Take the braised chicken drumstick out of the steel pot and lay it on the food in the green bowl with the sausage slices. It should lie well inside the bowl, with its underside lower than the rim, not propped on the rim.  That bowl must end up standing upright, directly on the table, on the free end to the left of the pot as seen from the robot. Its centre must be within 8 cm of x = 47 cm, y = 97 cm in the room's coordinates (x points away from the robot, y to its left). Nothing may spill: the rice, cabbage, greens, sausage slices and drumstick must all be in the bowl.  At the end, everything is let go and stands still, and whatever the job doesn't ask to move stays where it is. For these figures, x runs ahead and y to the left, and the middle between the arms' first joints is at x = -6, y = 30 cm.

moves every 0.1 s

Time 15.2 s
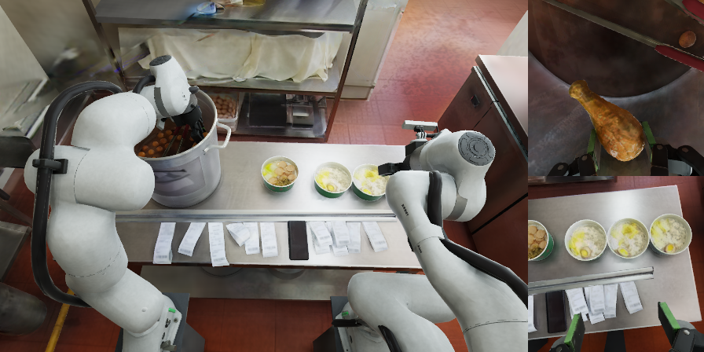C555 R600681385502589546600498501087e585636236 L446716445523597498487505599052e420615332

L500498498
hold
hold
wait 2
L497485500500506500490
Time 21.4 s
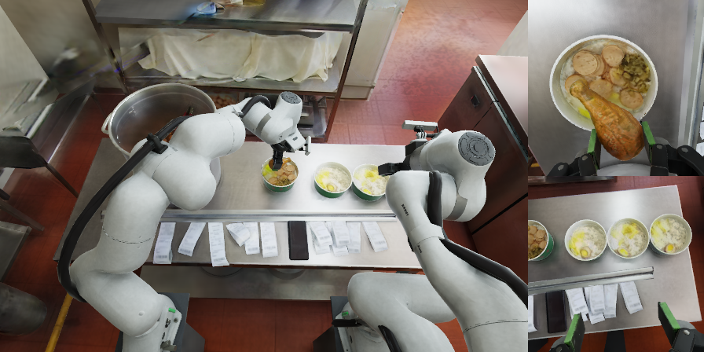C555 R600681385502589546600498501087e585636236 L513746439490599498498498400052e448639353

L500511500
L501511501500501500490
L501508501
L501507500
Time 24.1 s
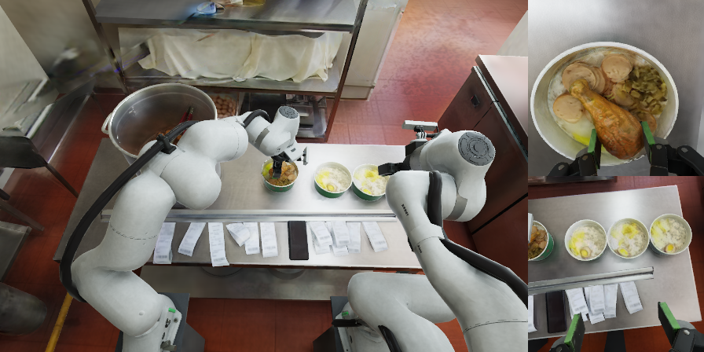C555 R600681385502589546600498501087e585636236 L514761440491600500497500400051e450644356

hold
hold
L500499499500500500515
L500499499500500500515
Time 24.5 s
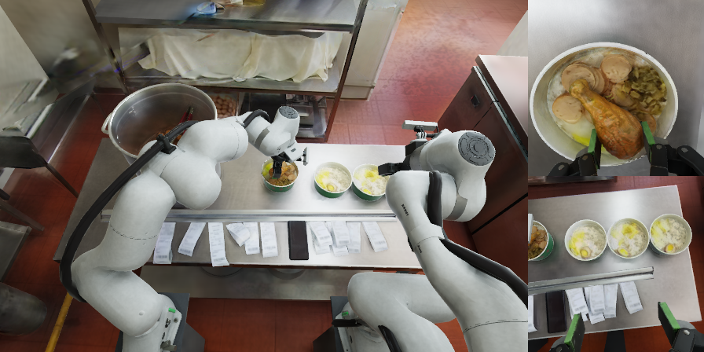C555 R600681385502589546600498501087e585636236 L514761439491600500497499400054e450644356

L500490500500500500515
L500480501500500500509
L504470491503497499500
L509470479506494497500
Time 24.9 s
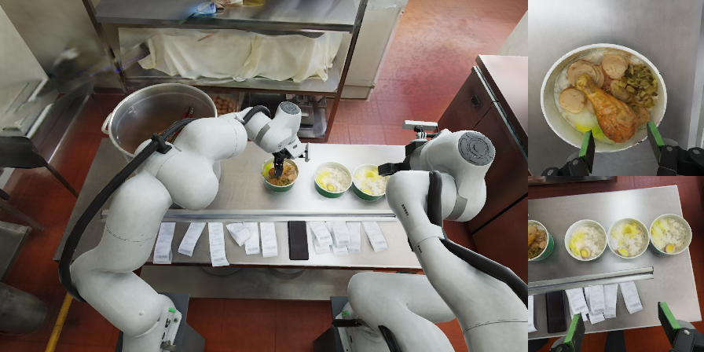C555 R600681385502589546600498501087e585636236 L516753437492600502500502400066e449640353

L512484470509492496500
L510496474508493497500
L506503484506495498500
L505505490505496498500
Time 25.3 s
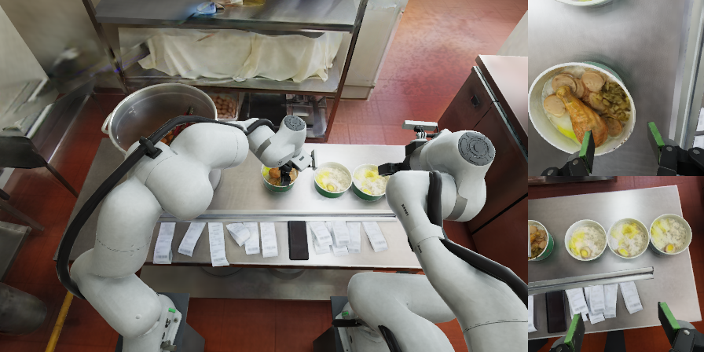C555 R600681385502589546600498501087e585636236 L520752428495599510508510401066e449632346

L503504492505497498500
L503506491504497498500
L502504494503497499500
L501502496502498500500
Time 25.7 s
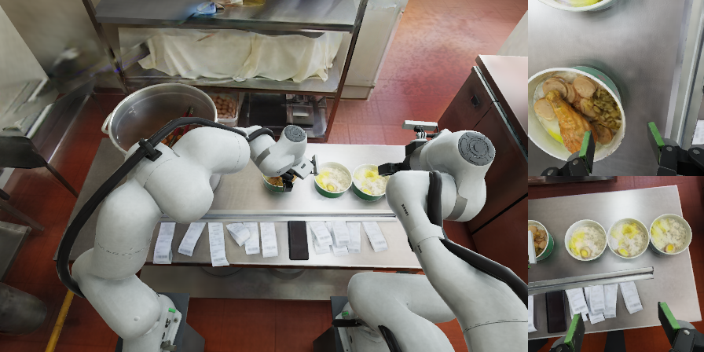C555 R600681385502589546600498501087e585636236 L522755424497599515513515402066e449631343

L501501497502499500500
L501501498
L500502500502499499500
L499503502
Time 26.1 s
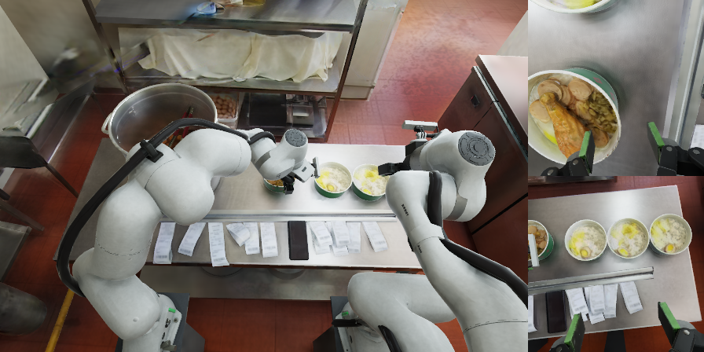C555 R600681385502589546600498501087e585636236 L523756422497599516514517402066e450631343

L499505502
L500503502
L500500502
L500497503
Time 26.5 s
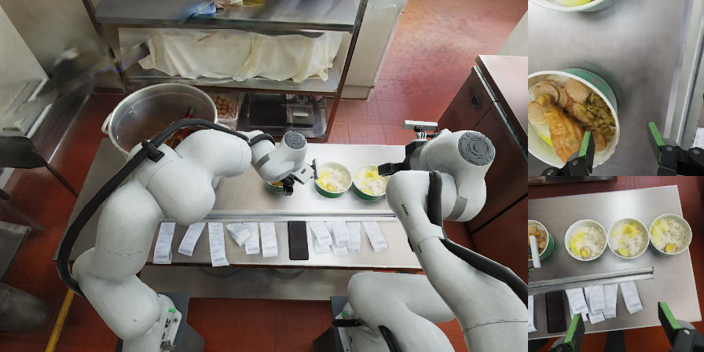C555 R600681385502589546600498501087e585636236 L523758422498599517514517402066e450632343

L500497503
L500497502
L499498502
L499498502
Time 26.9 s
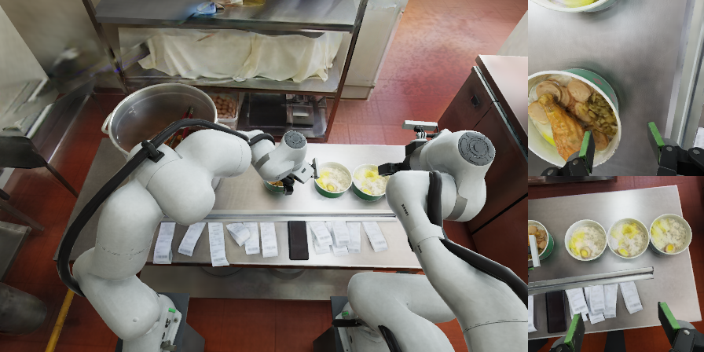C555 R600681385502589546600498501087e585636236 L523757422498599517514517403066e450631343

hold
hold
hold
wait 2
L500507501500500500460
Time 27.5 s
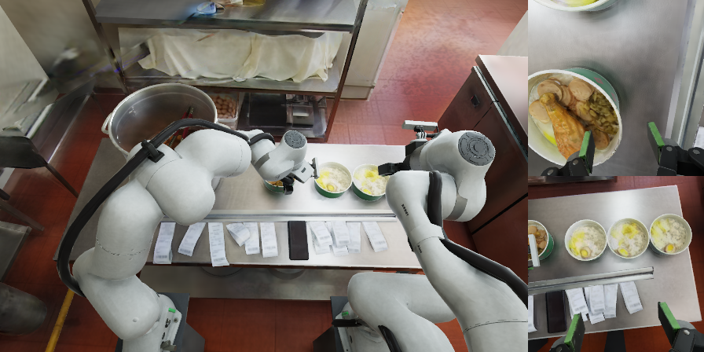C555 R600681385502589546600498501087e585636236 L523757423497598517514517403065e451632343

L500512502500500500460
L500515503500500500460
L501512503500500500467
L501505502500500500477
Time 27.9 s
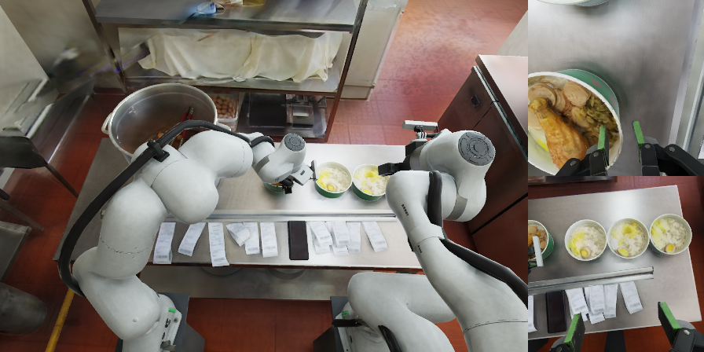C555 R600681385502589546600498501087e585636236 L522762423497599517514517402033e452634344

L501504502500500499487
L501506502
L500509502
L501510501
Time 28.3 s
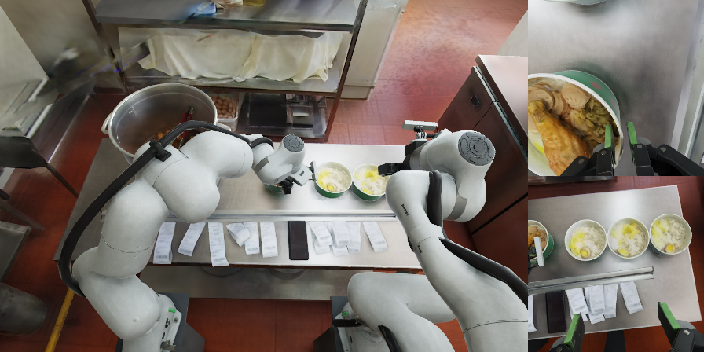C555 R600681385502589546600498501087e585636236 L522764424497599517514517402020e452635345

L501507502
L501503502
L501502502
L501502501
L501502501
L501502501
L501502501
L501502501
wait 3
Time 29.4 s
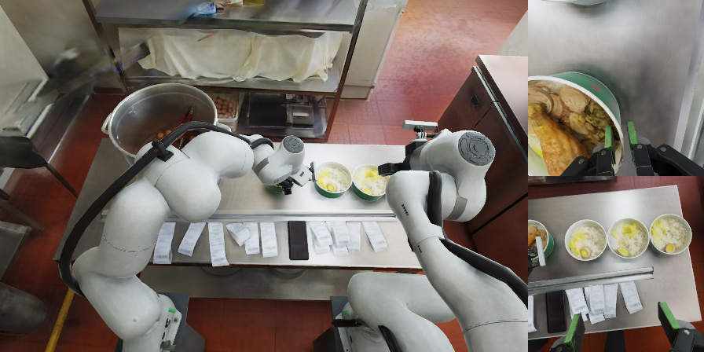C555 R600681385502589546600498501087e585636236 L523765424498599517514517402020e453636346

hold
L500501500500500500481
L500501500500500500481
L500501499500500500483
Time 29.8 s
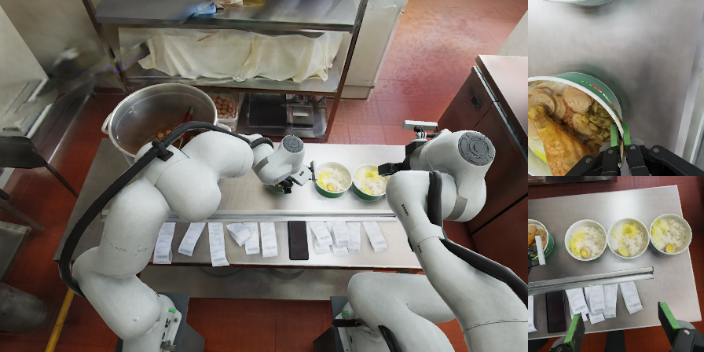C555 R600681385502589546600498501087e585636236 L523765425498598517514517403006e453636346

L500502496500500501493
L499502497
L499501497
L499501498
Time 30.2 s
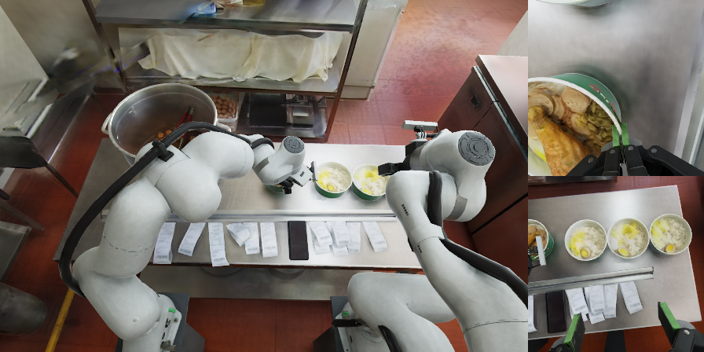C555 R600681385502589546600498501087e585636236 L523765425498598518514518403004e453636346

L499501497
L499502497
L499501498
L499501498
L499494498501500501497
L499486498503500501497
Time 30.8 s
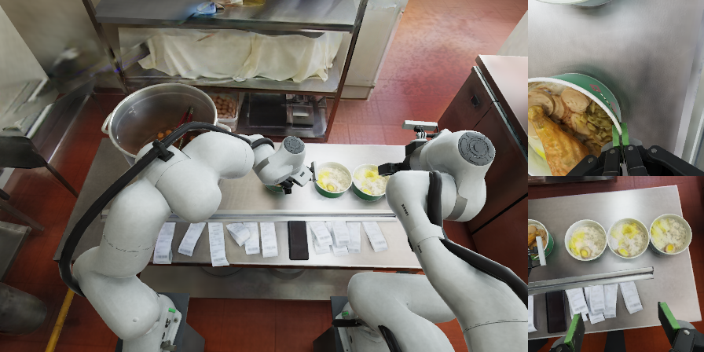C555 R600681385502589546600498501087e585636236 L523765424497598518514519403004e453635345

L498471498503500501497
L499458500503499500497
L498467503
L499487501
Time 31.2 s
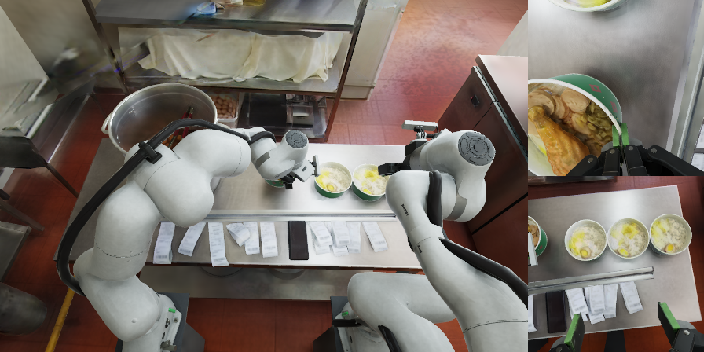C555 R600681385502589546600498501087e585636236 L522754424496598521514521403004e450630341

hold
L502496502
L501489502
L500490501
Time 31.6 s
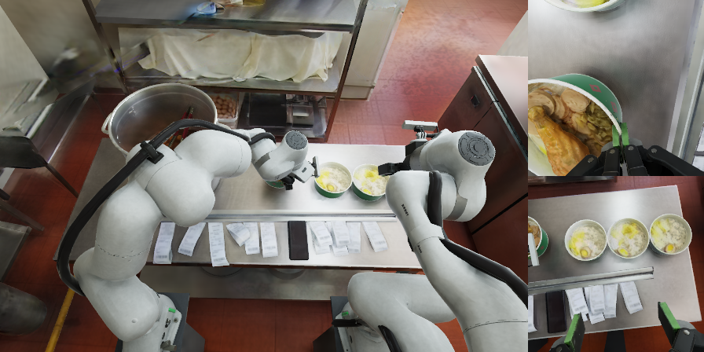C555 R600681385502589546600498501087e585636236 L523755424497598521515521403004e450631342

L499496500
hold
hold
L501498501
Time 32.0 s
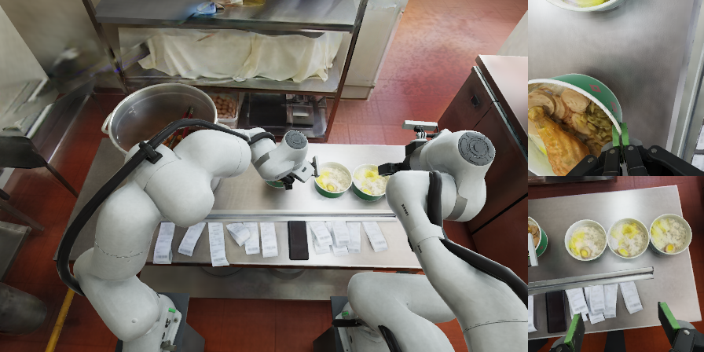C555 R600681385502589546600498501087e585636236 L523754424497598521514521403004e450630341

L500499501
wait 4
L498492501
L496484502
L493473504
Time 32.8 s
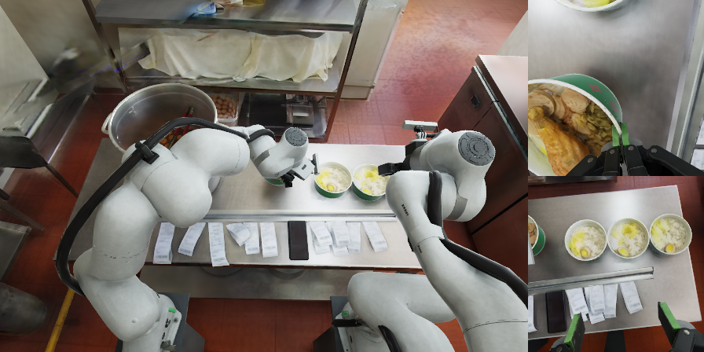C555 R600681385502589546600498501087e585636236 L522750425496598522514522404004e448628340

L492468504
L489457505
L488448507
L486442508
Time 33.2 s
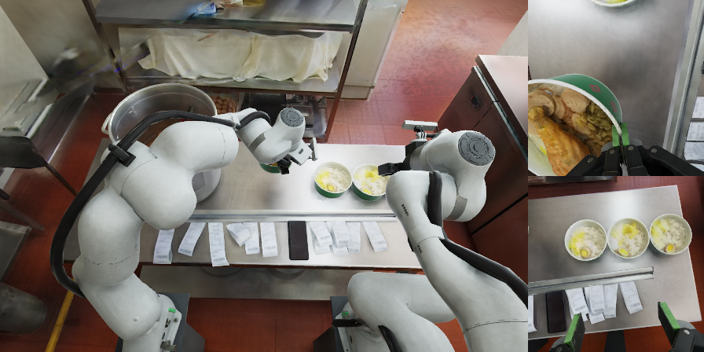C555 R600681385502589546600498501087e585636236 L518734428496598522514522404004e443623336

L487444508
L488447507
L488446508
L486445508
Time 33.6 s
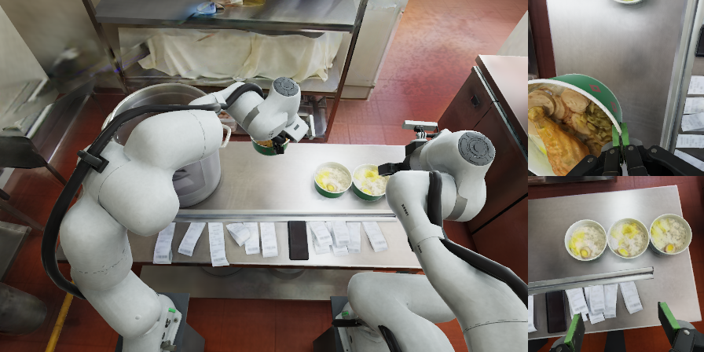C555 R600681385502589546600498501087e585636236 L512710431496598522515522404004e436617330

L485446508
L481448508499499500497
L477450508
L470453508
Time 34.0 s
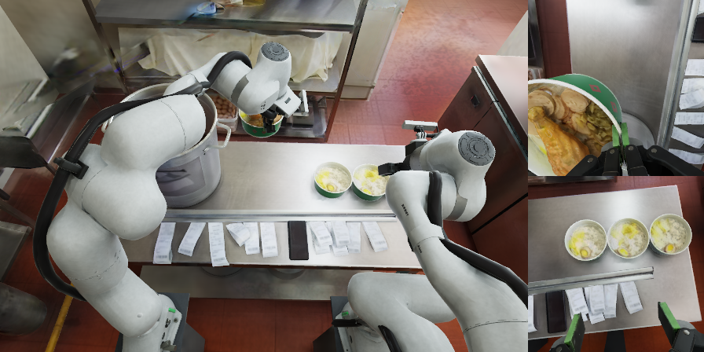C555 R600681385502589546600498501087e585636236 L501685435496598521516522404004e430614326

L466455508
L460461507
L457465507500499499497
L461477505
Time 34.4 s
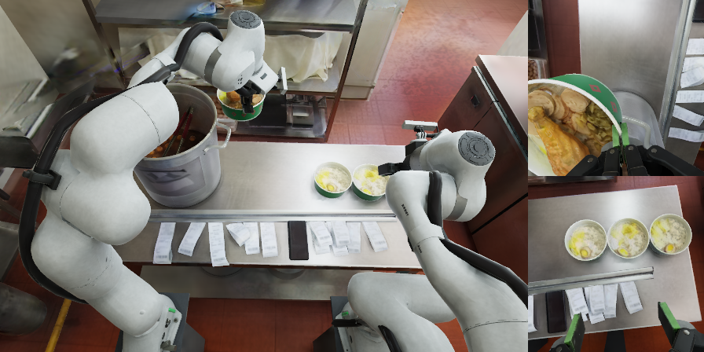C555 R600681385502589546600498501087e585636236 L484669437496598521517522404004e424611321

L467485503
L472490502
L470491503
L466491503
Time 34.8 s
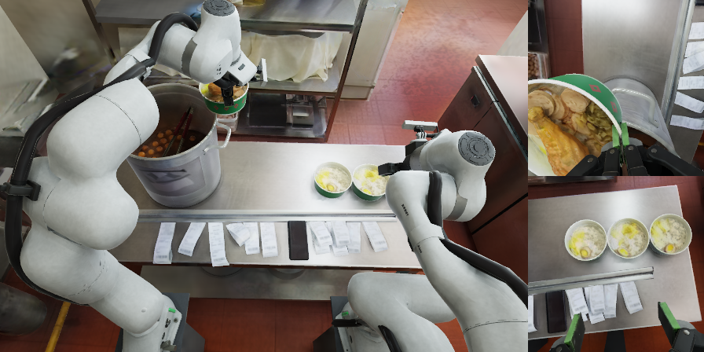C555 R600681385502589546600498501087e585636236 L470664438496598521517522404004e419610317

L467494502
L468496501
L468498501
L467499501500499500497
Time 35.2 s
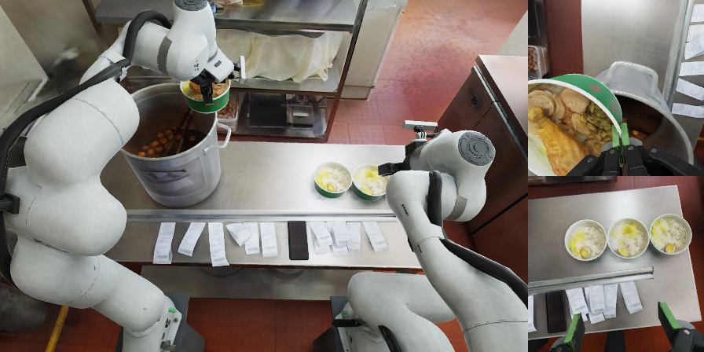C555 R600681385502589546600498501087e585636236 L455662438496598521517521404004e415608312

L467499503
L467500503
L466500502
L466500502
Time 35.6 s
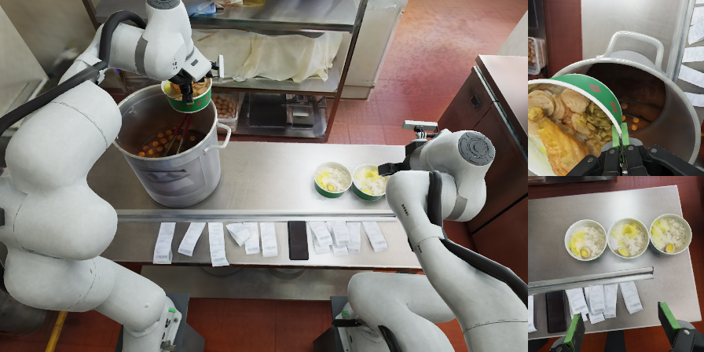C555 R600681385502589546600498501087e585636236 L441662438495598520518521404004e412608309

L467500502
L468501502
L468500502
L467500502501500499497
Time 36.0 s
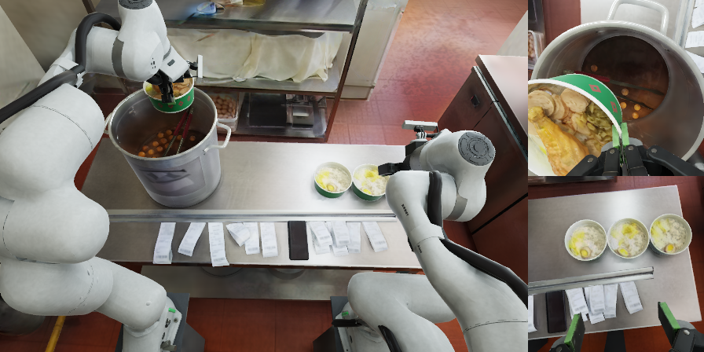C555 R600681385502589546600498501087e585636236 L426662437495598520518521404004e409608306

L467500503
L467500503
L468500503501500499497
L468499503
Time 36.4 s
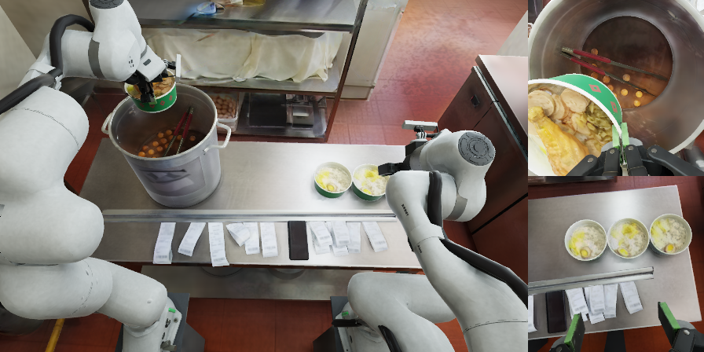C555 R600681385502589546600498501087e585636236 L411662437495598521519521404004e407608304

L467500502500500500497
L467499503
L467499503501499500497
L466499504
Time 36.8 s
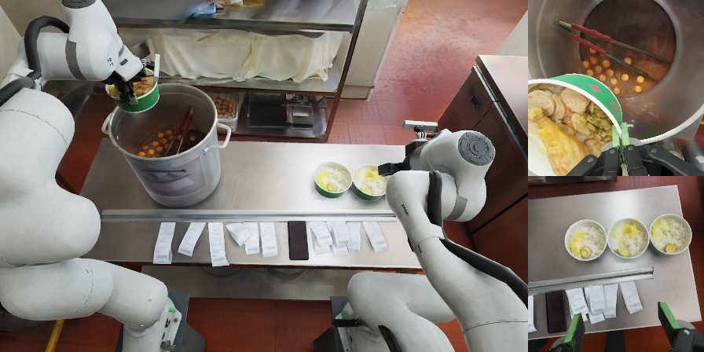C555 R600681385502589546600498501087e585636236 L396662437495598521520521404004e405608304

L466500504
L468500503
L467499505
L467499505
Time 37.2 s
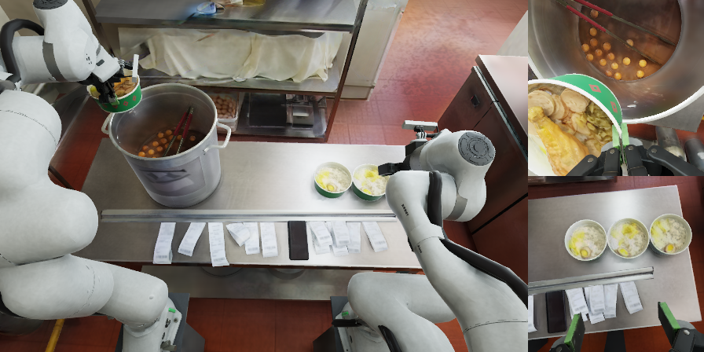C555 R600681385502589546600498501087e585636236 L382662437495598521520521404004e404608304

L466499505
L467499504
L467499505500499499497
L467500505
